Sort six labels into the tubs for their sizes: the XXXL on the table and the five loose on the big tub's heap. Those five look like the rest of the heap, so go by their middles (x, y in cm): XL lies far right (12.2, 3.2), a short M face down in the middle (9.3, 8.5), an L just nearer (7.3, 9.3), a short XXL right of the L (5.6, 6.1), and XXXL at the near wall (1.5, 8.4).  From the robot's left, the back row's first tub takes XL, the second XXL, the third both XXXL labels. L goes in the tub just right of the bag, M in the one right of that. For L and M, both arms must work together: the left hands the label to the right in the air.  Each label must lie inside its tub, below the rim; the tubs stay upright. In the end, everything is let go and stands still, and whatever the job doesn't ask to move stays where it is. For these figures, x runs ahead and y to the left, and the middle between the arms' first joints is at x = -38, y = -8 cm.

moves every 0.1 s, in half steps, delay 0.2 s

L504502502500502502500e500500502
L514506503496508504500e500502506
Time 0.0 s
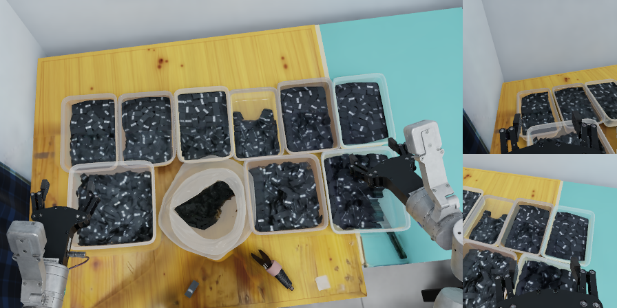C573 R561712316469560574592500539071e570704195 L427706300502523597600501497071e426701157

L526512507492514508500e501506514
L534518508491518512500e503508522
L542526508487524515500e503510528
L546534506481526515500e504510534
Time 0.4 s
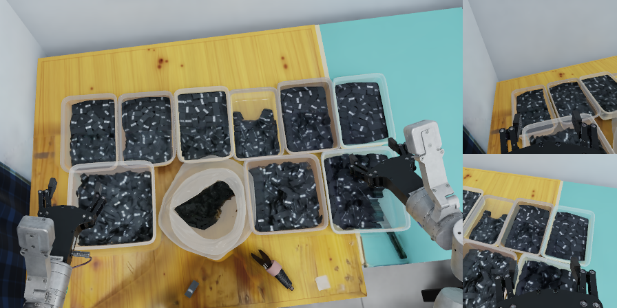C573 R561712316469560574592500539071e570704195 L431708300508527596599506490071e426701159

L542538504477526515500e504512540
L540542498475526515500e504510544
L532542493473524513500e504510544
L526540489470520509500e504508546
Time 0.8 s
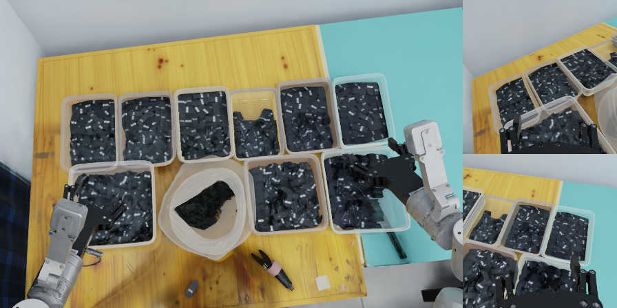C573 R561712316469560574592500539071e570704195 L440716301522544587594514470071e427703165

L517534487470514507500e504508546
L515528485470512505500e504506544
L513522485472508501500e504504542
L509512488476504499500e504502538
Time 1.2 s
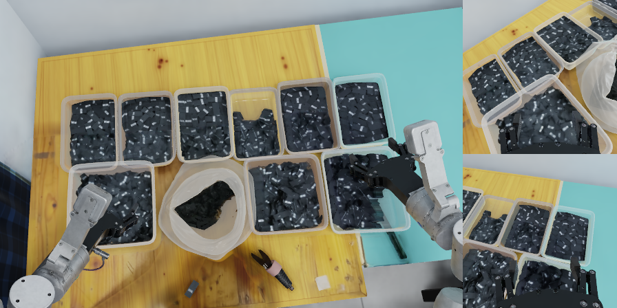C573 R561712316469560574592500539071e570704195 L444726297529564572588512454071e428705174

L508506490480502497500e503502532
L508502494486502497500e503500528
L506500496490500496500e503500520
L504500498494500498500e501500514
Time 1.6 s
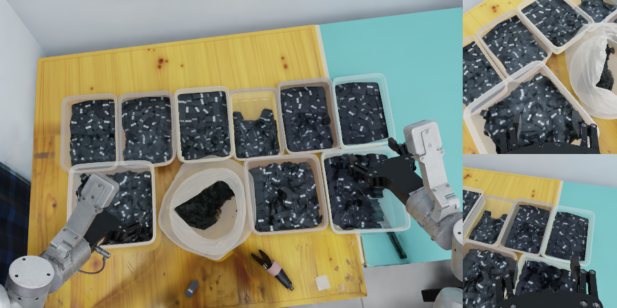C573 R561712316469560574592500539071e570704195 L446729294531575559587503450071e428705181

Le500500508
hold
hold
hold
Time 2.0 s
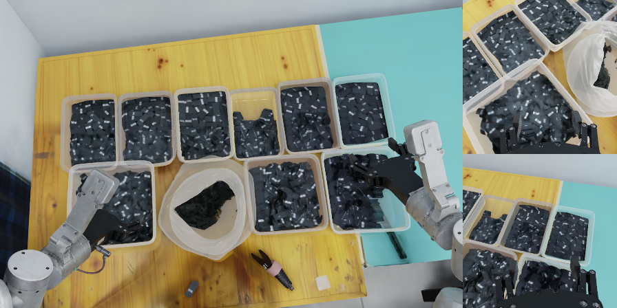C573 R561712316469560574592500539071e570704195 L446729293532577556587500450071e429705183

hold
L502506500498500500489
L500512500496500502489
L500514500496500502492
L500514500
